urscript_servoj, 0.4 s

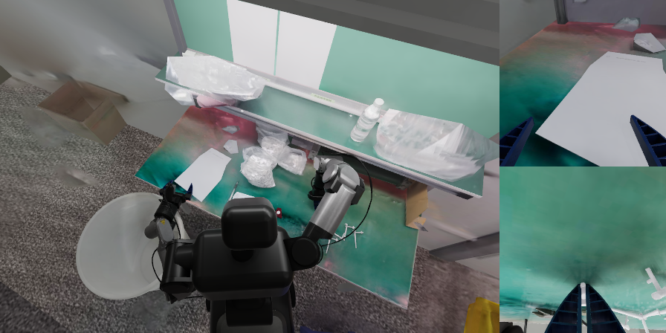R joints 73 -156 -31 -74 31 -71 90, 254 -389 15, -50 6 -87, -11 -99 0, 4. L joints 9 11 27 -119 -116 -50 -42, 432 318 69, 92 -25 -29, -26 -97 0, 102. Camera -128 -29 1233, 48 -2 -88, -6 -100 -2
servoj([1.2799, -2.7278, -0.5416, -1.3001, 0.5396, -1.2450, 1.5637]) # right
rq_move(245) # right
servoj([0.1621, 0.1967, 0.4766, -2.0804, -2.0186, -0.8673, -0.7270]) # left
rq_move(0) # left

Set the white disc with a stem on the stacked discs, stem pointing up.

servoj([1.2106, -2.6900, -0.5267, -1.3426, 0.5577, -1.2728, 1.5748]) # right
rq_move(255) # right
